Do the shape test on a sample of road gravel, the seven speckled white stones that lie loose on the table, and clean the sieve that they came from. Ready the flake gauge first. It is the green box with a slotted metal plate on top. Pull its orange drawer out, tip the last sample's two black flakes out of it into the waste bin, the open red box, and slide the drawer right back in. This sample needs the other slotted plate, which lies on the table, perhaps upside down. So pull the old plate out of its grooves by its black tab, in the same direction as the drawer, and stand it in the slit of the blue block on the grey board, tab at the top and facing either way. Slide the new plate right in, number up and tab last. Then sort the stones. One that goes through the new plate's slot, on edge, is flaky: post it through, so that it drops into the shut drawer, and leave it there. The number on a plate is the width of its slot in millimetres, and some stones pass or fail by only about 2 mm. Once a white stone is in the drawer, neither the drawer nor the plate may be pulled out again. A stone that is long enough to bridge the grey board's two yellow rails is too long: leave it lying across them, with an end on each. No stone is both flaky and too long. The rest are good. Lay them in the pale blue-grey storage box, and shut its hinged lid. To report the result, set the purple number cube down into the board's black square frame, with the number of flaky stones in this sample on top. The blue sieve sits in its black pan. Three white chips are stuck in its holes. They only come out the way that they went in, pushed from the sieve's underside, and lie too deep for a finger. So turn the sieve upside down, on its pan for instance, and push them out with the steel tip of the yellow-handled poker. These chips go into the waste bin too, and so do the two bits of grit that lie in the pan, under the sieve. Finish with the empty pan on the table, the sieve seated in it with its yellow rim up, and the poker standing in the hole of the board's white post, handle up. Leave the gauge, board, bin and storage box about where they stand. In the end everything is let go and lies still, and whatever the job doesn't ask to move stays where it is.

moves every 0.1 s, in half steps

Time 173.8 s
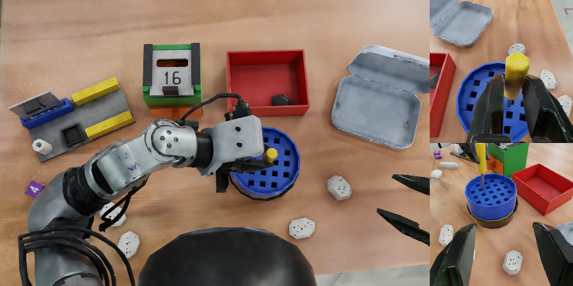C575 R561628266419535547552504586049e584599202 L523633280586551503505496400016e449621257

L496496524
L496496524
L495494528
L495494528
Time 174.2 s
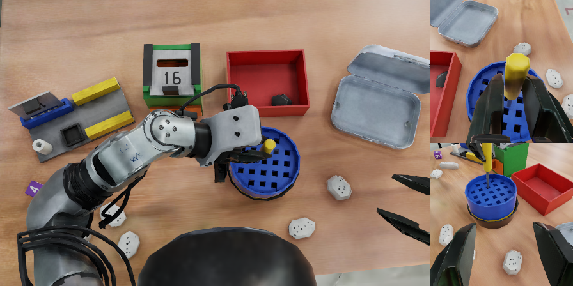C575 R561628266419535547552504586049e584599202 L523633283586551502505496400016e449620258

L496494526
L496496524
L498494520
L498494518
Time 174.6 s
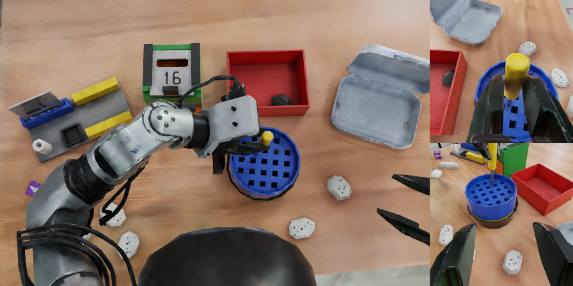C575 R561628266419535547552504586049e584599202 L522634286586551503506496400016e449620258

L498492516
L498492516
L499492514
L501492514
